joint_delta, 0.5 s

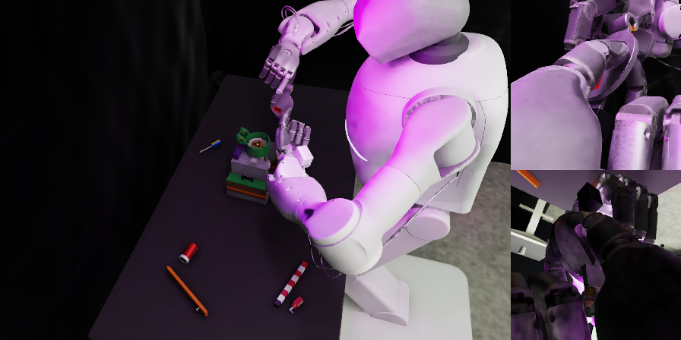R joints 88 -58 4 114 -119 -10 26, 380 -10 308, 23 52 -82, -25 -78 -57, 10, tips -45 -84 196, -43 -99 194, -28 -77 98, -6 -78 91, 12 -85 82. L joints 70 -52 -11 105 50 34 -18, 339 0 309, 5 -52 85, -22 -84 -50, 4, tips -41 90 190, -42 101 190, -26 79 99, -6 81 93, 13 87 83. Camera 227 890 994, 16 -67 -72, -97 -22 0

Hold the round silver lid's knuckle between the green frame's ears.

R507495506489511500519507t499502501i499498501 L500500500500500500500496t500500500
